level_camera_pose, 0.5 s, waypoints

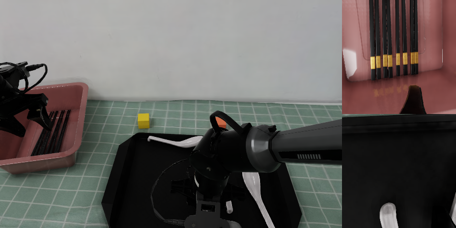R 70 510 282, 3 98 17, -99 1 13, 24. L -315 393 406, 20 97 17, 97 -22 9, 60. Camera 529, -1 66 75, 100 1 0
R517627321503598517401501513024 L421598352520597517597478509060

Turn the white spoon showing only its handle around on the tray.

R515612312503598517401501514038 L421598352521596517597478509060
